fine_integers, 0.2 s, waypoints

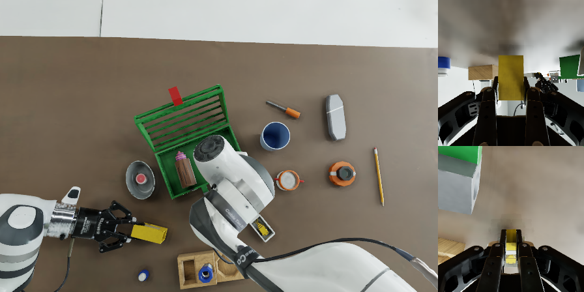R 391 -106 28, -42 -33 -85, 64 -77 -1, 15. L 336 204 54, -18 -88 -44, 98 -22 3, 34. Camera 449 0 875, 16 -2 -99, 2 -100 2
39140,-10573,2790,26893,9706,-7838,1474,33554,20363,5356,17393,13623,-10506,3384

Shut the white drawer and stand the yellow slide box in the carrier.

36978,-9528,7236,25257,12318,-7290,0,34028,20952,8466,17672,10896,-10555,31
